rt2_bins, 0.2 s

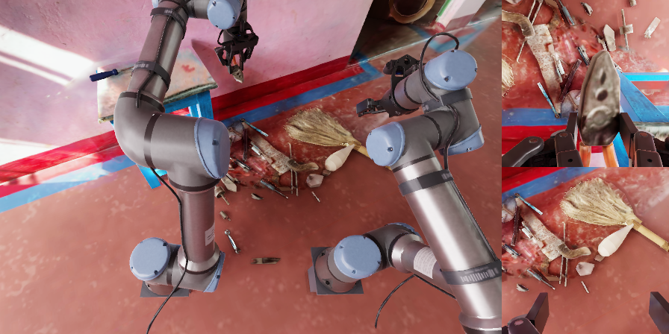R 370 -362 670, 47 -1 -88, -2 -100 1, 88. L 619 62 635, 0 0 -100, -41 91 0, 41. Camera -182 36 1254, 53 -3 -85, -2 -100 3

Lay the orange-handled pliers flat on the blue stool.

0 128 128 128 128 128 128 0 146 180 111 128 128 128 252
